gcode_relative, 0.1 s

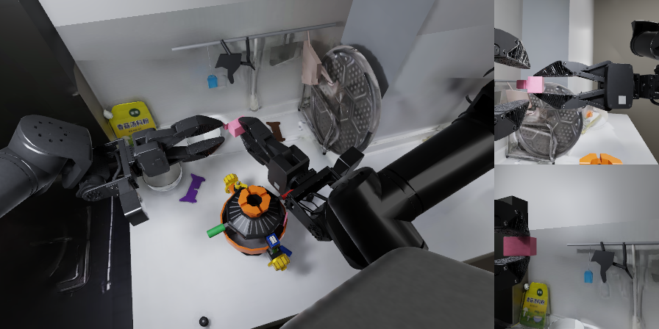R 519 -12 338, 93 38 0, -1 0 -100, 26. L 516 40 339, 13 -99 0, -1 0 -100, 43. Camera 143 81 766, 54 -15 -83, -26 -97 0

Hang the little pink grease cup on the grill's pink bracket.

T1 G91 G1 X0.0 Y0.0 Z0.0 A0.1 B-0.1 C0.0 S0.0
T2 G91 G1 X0.1 Y-1.6 Z0.0 A0.0 B0.0 C0.0 S42.5
